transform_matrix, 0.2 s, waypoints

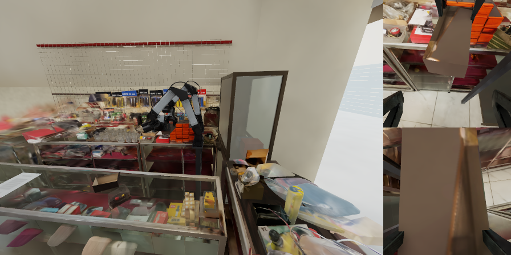R 292 -93 279, 3 52 -85, 99 -16 -6, 66. L 300 98 312, 5 -86 -52, -99 -9 6, 98. Camera -60 1127 671, 11 -94 -31, -99 -11 -1
right matrix: 0.168 0.985 0.028 0.292 0.837 -0.158 0.524 -0.093 0.521 -0.065 -0.851 0.279; gripper: 0.066
left matrix: 0.102 -0.994 0.048 0.300 -0.509 -0.094 -0.856 0.098 0.855 0.063 -0.515 0.312; gripper: 0.098

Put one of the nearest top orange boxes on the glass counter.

right matrix: 0.045 0.999 0.019 0.304 0.812 -0.047 0.582 -0.076 0.583 -0.011 -0.813 0.289; gripper: 0.056
left matrix: 0.016 -1.000 0.005 0.308 -0.505 -0.013 -0.863 0.086 0.863 0.011 -0.505 0.308
